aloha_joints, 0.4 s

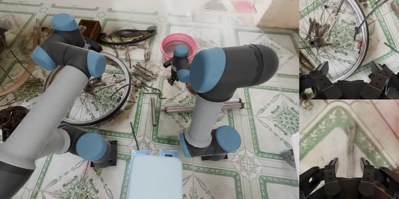R joints -177 -74 127 -143 -90 -34, 448 -147 33, 0 0 -100, 61 -79 0, 45. L joints -203 -116 117 -90 -90 18, 331 312 311, -2 1 -100, -66 -75 0, 85. Camera -154 41 942, 46 -1 -89, -5 -100 -2
[-3.549, -2.025, 2.038, -1.567, -1.565, 0.322, 1.00, -3.084, -1.285, 2.210, -2.496, -1.572, -0.596, 0.53]

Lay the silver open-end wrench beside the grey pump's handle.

[-3.549, -2.025, 2.038, -1.567, -1.565, 0.322, 1.00, -3.086, -1.272, 2.195, -2.494, -1.572, -0.598, 0.53]
